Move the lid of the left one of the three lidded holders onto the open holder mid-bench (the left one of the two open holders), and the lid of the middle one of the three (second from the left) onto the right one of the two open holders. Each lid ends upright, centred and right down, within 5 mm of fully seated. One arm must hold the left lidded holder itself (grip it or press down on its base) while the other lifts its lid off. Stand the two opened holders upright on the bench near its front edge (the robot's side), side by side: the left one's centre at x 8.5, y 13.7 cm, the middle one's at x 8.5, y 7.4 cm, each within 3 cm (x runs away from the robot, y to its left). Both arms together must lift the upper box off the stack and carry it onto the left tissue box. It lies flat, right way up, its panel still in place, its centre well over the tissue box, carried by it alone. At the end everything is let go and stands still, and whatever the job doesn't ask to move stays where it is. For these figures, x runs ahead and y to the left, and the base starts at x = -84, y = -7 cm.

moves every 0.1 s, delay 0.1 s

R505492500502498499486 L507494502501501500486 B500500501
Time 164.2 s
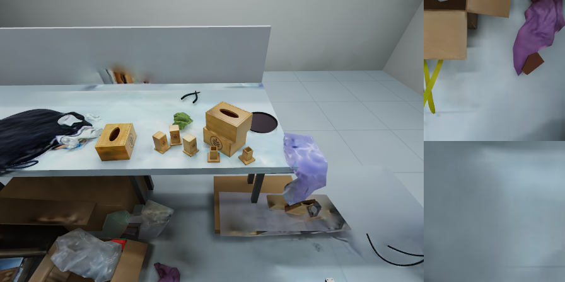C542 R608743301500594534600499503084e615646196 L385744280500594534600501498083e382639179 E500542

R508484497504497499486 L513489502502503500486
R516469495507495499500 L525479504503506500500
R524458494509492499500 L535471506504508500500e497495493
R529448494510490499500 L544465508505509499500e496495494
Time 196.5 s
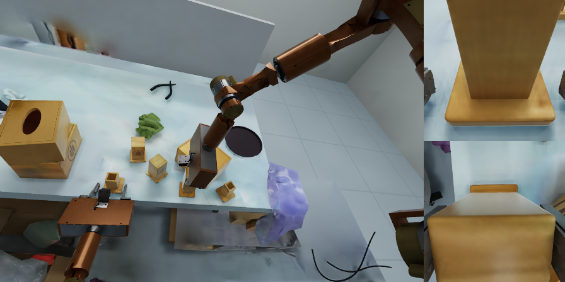C548 R517644332484599498496501600042e585515357 L461662327495537593600500505070e413653195 E473553

R496517503 Le488499511
R498514502
R500510500
R500505500
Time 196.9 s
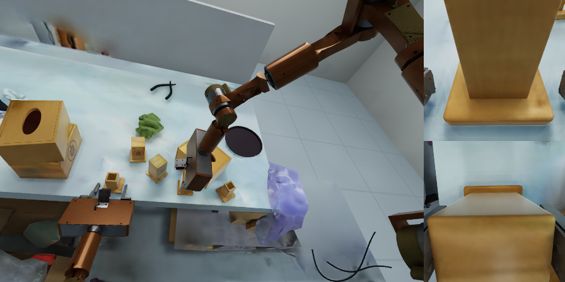C548 R516650333483599499496501600042e582519358 L462662327495537593600500505070e410652197 E473553

hold
hold
hold
hold
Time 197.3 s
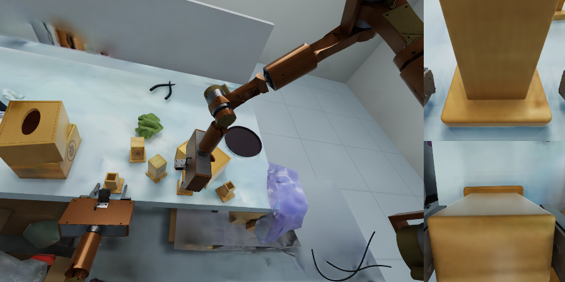C548 R515651333483599499496501600042e582519359 L461662327495537593600500505070e410652197 E473553

R500501500500500500525 L501499496
R500501500500500500525 L501497492
R501501500500501500508 L501494488
L501492484
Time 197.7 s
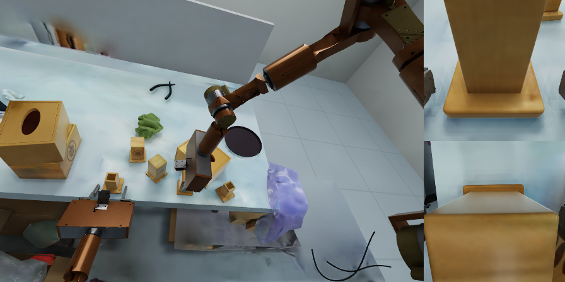C548 R516651333483599499496501600067e582519359 L462661325495537593600499505070e410653196 E473553

R500492500 L501492483e494501494
R499483500 L501492483e493500495
R496474502 L499490485498499500500
R494469504500499499500 L498489485497499500500
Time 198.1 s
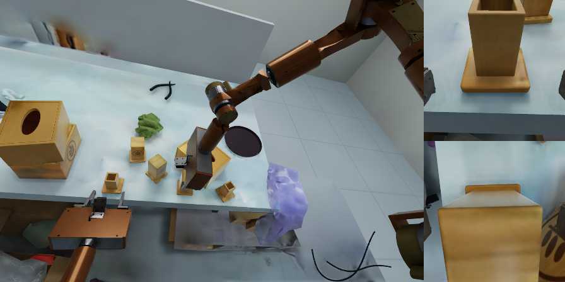C548 R515647333483599499497500600067e582517358 L462657318495538593600500506070e409653193 E473553

R481480511501497497500 L495486491493497499500
R469493517501496495500 L492484496489496499500
R458498523501496492500 L491480500486495498500e518496532
R450499526501495491500 L489477502484494497500e519493545
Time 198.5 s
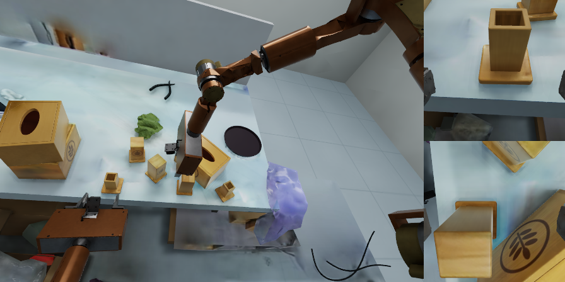C548 R506639340489599500492499600067e578516356 L459652314491550586599500510070e415652195 E473553

R446499529501494490500 L488476502484494497500
R443499529501494490500 L488476502484494497500
R449499527502495491500 L491479502487495497500e510485548
R453500524502495492500 L492483502490496497500e497486546
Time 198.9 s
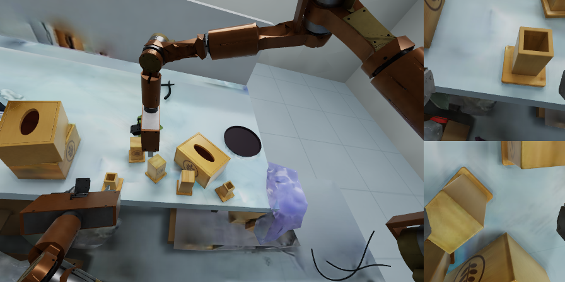C548 R483637353504600502483499599067e555527351 L454642314487570571598500519070e424648213 E473553

R466500516501496495500 L494488503493498499500
R477501509501498497500 L496492502496498499500
R491501503 L498496501e492495515
R497501499 Le489497510
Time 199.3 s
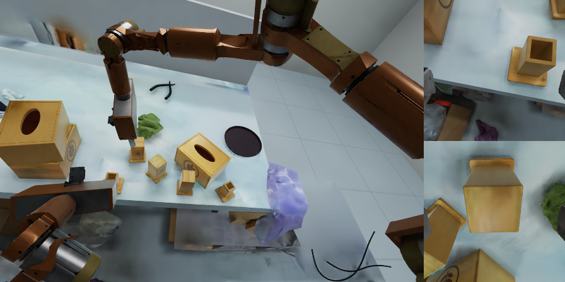C548 R470637359511599504478499598067e539535343 L452638314486576563597499522070e425644225 E473553

hold
hold
hold
R501507499
R501514499
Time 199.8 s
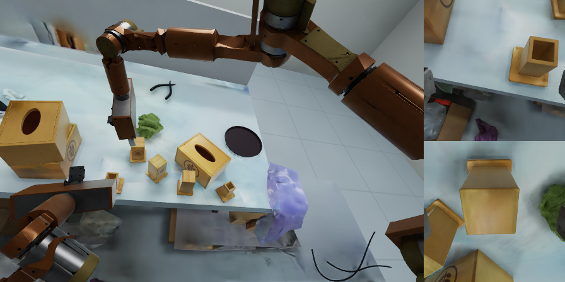C548 R470638359512599504478499598067e538536343 L452638315486576563597499523070e422643227 E473553

R501521499
R501526499
R501523499
R501519499
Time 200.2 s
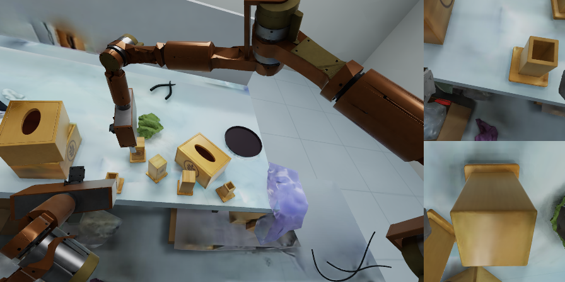C548 R471647359512599503478500597067e538541343 L452638315486576563597499523070e422643227 E473553

R500510499
R500503500
hold
hold
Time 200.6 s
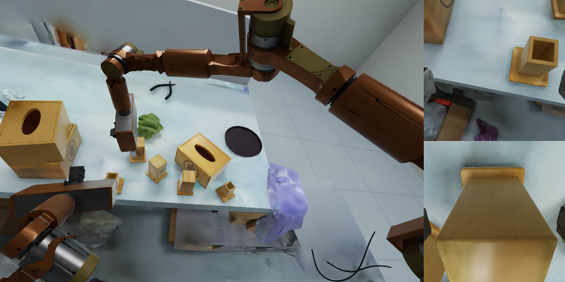C548 R471650359512599503478500598067e537544343 L452638315486576563597499523070e422643227 E473553

hold
hold
R500500499500500500472 L500500500500500500484
R500500500500500500472 L500500500500500500484
R500500500500500500491
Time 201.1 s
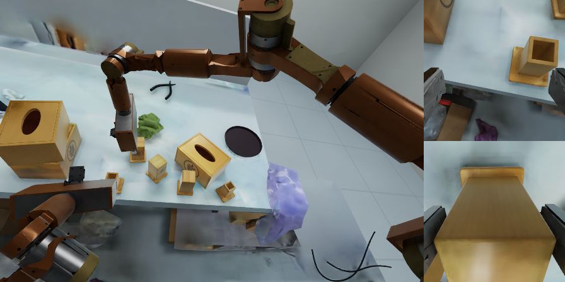C548 R471650359512599503478500598045e537544343 L452638315486576563597499523056e422643227 E473553

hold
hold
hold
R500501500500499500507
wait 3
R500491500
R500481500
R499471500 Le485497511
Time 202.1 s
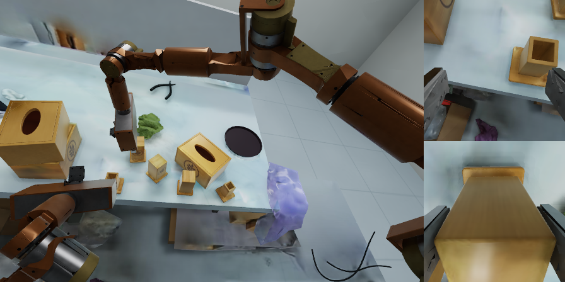C548 R470648358512599504477499597042e538542343 L452638315486576563597499523054e422643227 E473553

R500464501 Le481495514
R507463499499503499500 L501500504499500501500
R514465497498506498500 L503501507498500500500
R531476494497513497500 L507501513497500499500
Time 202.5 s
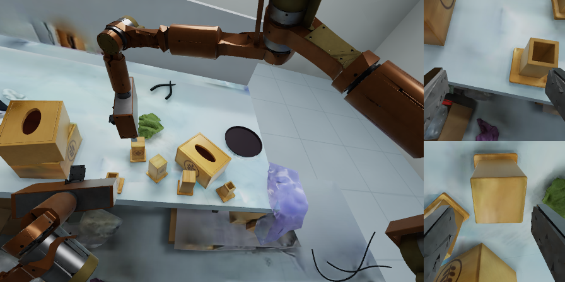C548 R473633358513599502479500598039e541534344 L452638315486577562597500523054e418641232 E473553

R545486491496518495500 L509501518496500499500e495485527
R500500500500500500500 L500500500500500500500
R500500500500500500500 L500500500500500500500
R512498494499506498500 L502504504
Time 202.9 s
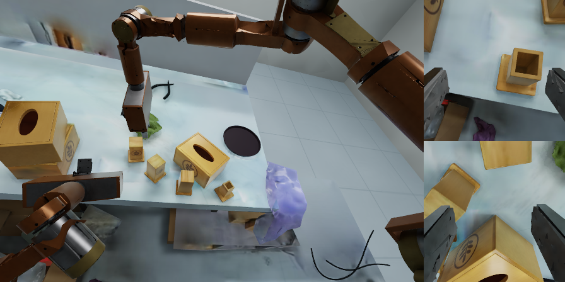C548 R481628356516599498492503600039e547529347 L454638319486579560597500523054e416638237 E473553

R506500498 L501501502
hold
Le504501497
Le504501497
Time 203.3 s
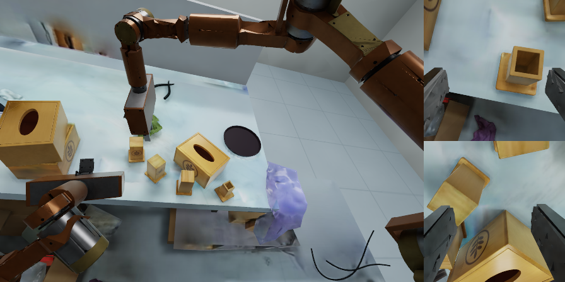C548 R483628355517598496496505600039e549528348 L455638320486579559597500523054e417638238 E473553

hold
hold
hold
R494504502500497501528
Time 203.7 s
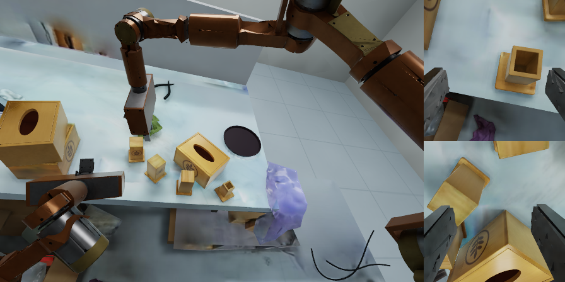C548 R483628355517598496496505600039e548529348 L455638319487580559597500523054e418638237 E473553

R488509504501495502528
R479516506502492503508
R471521508503488503500
R476517506502491503500
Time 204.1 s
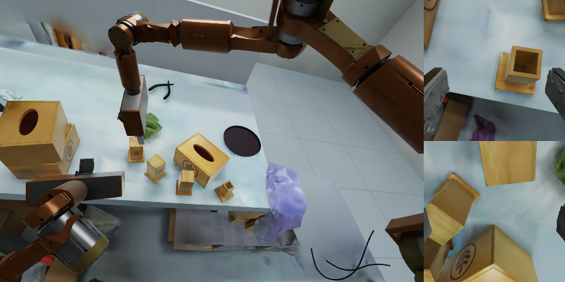C548 R476633358514599500485502599067e545532346 L455638319487580559597500523054e418638237 E473553

R484513503501494502500
R492507502501497501500
R498502499
hold
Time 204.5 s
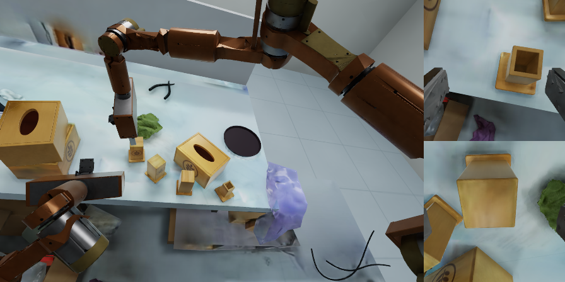C548 R470637360511599504477499597066e540537344 L455638319487580559597500523054e418638237 E473553

hold
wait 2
R499507499
R498514498
R498521498500499500500
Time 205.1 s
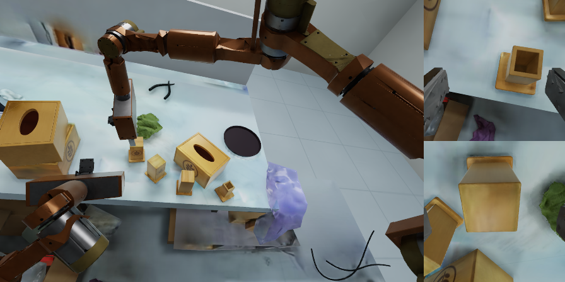C548 R470639359511599503477499597066e539538344 L455638319487580559597500523054e418638237 E473553

R499526499
R500523499
R501518499
R500510500
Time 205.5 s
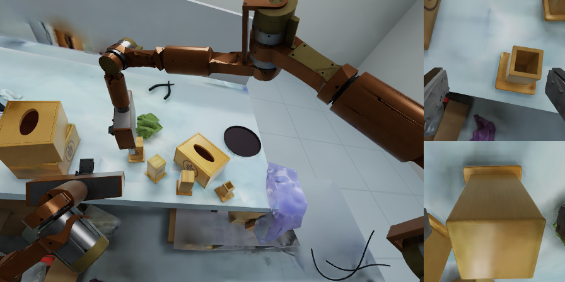C548 R470648358511599503477499597066e538544343 L455638319487580559597500523054e418638237 E473553

R500503500
hold
hold
R500500500500500500471
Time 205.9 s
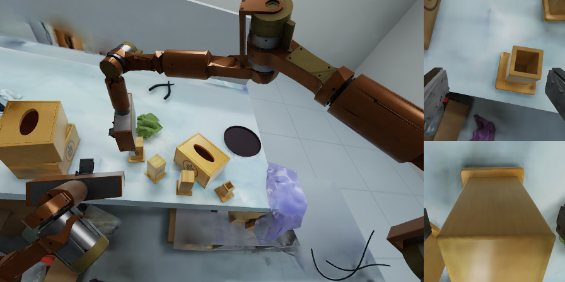C548 R470650358511599503477499597066e537545343 L455638319487580559597500523054e418638237 E473553

R500500500500500500471
R500500500500500499491
hold
hold
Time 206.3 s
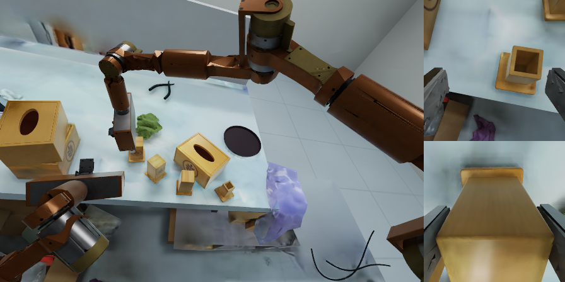C548 R469650359512599504477499597042e537545343 L455638319487580559597500523054e418638237 E473553

hold
R501501500500500500506
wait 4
R500491500
R500481500
R499470500 Le489496508
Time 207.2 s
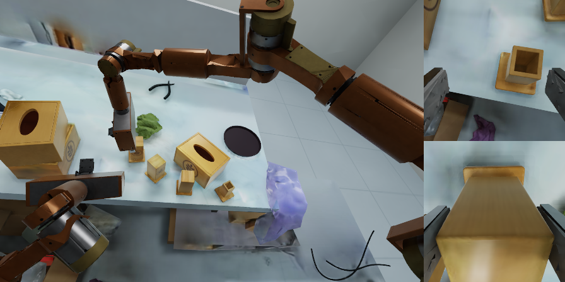C548 R470648358512599504476499597042e537544343 L455638319487580559597500523054e417638237 E473553

R499463501 Le485495511
R506462499499502500500 L501500504
R513464498499505499500 L503500507499500500500
R530475495497512497500 L506501511497500499500
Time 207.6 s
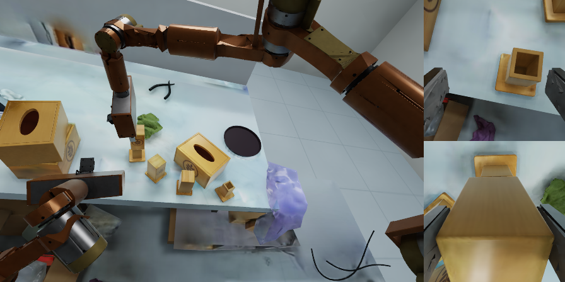C548 R471632358513599503479500598042e541535345 L455638320486580559597500523054e414636241 E473553

R545485491496518495500 L508501515496500499500e498486521
R557492489494522494500 L511501521495500499500e498480527
R564497487492524494500 L512500526494500499500
R566499487492525494500 L514501530494499498500
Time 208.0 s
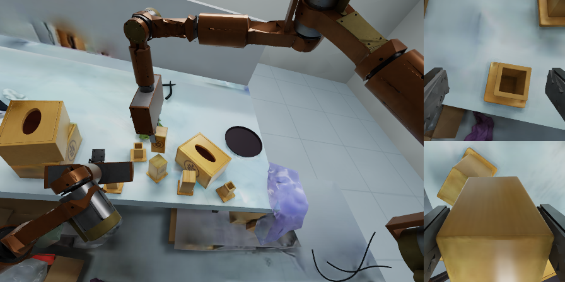C548 R491626353519598491508508599042e557528352 L459639328487584553597500523054e416630249 E473553

R567499488492525494500 L518501533493500498500
R566499488491526496500 L518500534492500498500e507466533
R565500487491527497500 L517501534493500498500e504463534
R566500488490527498500 L515499532494500499500
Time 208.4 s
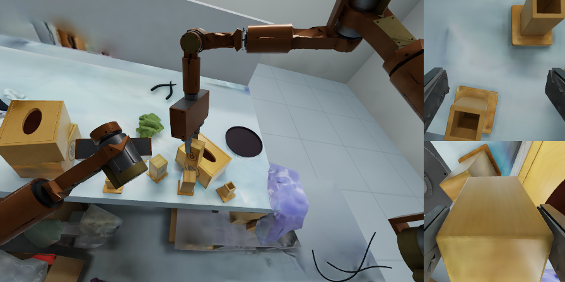C548 R520626347518594471546518587042e584526360 L467640342490590543597499523054e422619260 E473553

R566501489490527499500 L512499529494499499500
R561504489491525499500 L512500522495500499500
R556506490492523499500 L511499518496500499500e503473518
R540507493494517500500 L508499513e497476515
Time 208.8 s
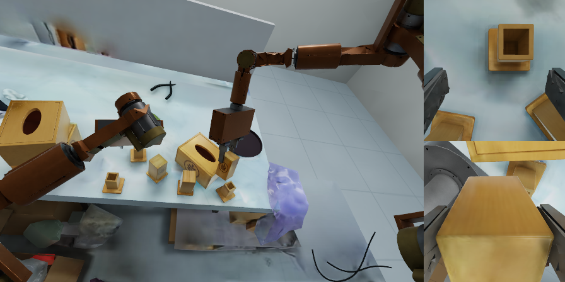C548 R547628341505588453575528560042e616527361 L473641352491593535597500523054e427607269 E473553

R525506496496511501500 L504499509499500499500
R511503498498505500500 L501500505
R503501499
hold
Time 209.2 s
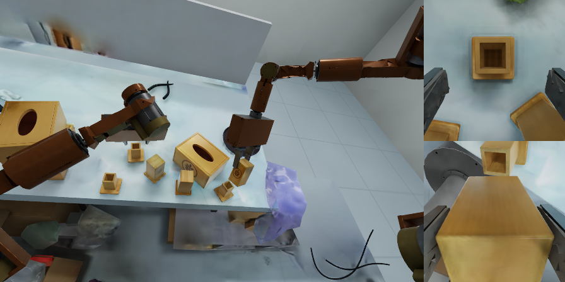C547 R555626339499586448582531548042e629525360 L472636355492594533597500525054e426597271 E473553

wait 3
R497501503 L500501500
R494502506 L499502501
R492509509500500499500 L499504502
R492516511 L498505502e491493505
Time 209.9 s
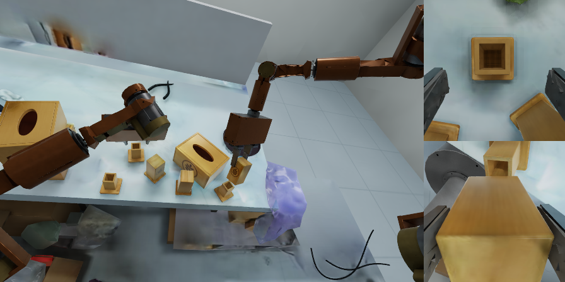C548 R555631341498586449583530547042e628530359 L474641356492594533597500524054e426601273 E473553

R495516506 L498506503e489491506
R499514501 L497506505
R500511500 L497507505
R500509500 L497510505
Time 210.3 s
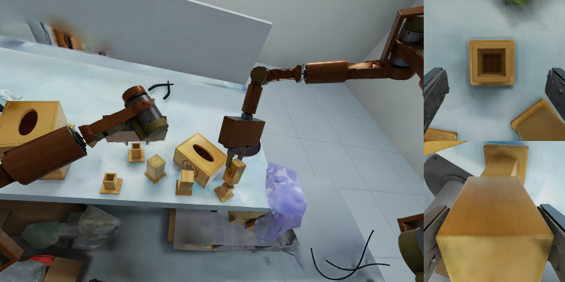C548 R553636343499586448583530547042e624533361 L473643357492594533597499524054e424599274 E473553

R499505497 L497510505e495494503
R499502494501500499500 L497509504e494493504
R499500493502500499500 L497508503
R498499493503499499500 L498508503
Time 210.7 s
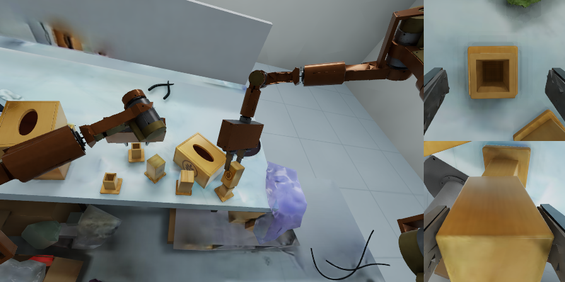C548 R552638341499586449583529547042e623533361 L473647359493594533597499524054e422597275 E473553

R498499494505499499500 L500509501
R498498494506500499500 L499509500e496496502
R499498494506500499500 L499508500e495495503
R499499494507500499500 L499508500
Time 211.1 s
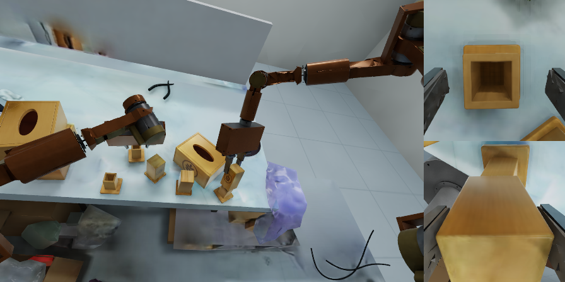C548 R552638338501590456584524549042e622530361 L473651360493594533597499524054e422598275 E473553

R498501493508500498500 L499508500
R498502493508499498500 L500508500
R498502494507499499500 L500507500
R499503494507500499500 L500506500e497495503
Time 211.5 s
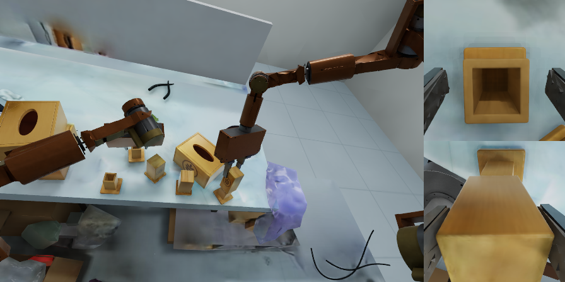C548 R551638336503594466584516552042e620525360 L472654360493594533597499524054e421598275 E473553

R499503495506500499500 L500505500e495493504
R499502497505499499500 L499503500
R499501498
hold
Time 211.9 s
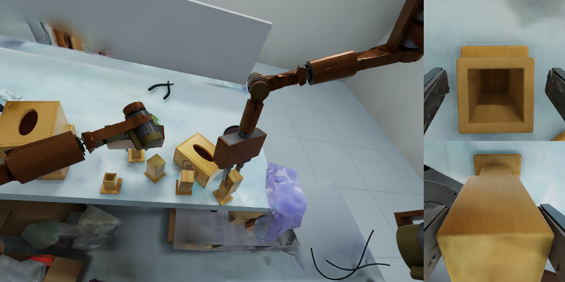C548 R551639334505596474584510553042e617522360 L472656360492594533597500524054e420597275 E473553

hold
hold
R500502500502500500500 L500501500500499500474
R499503499505500499500 L500501500500499500474
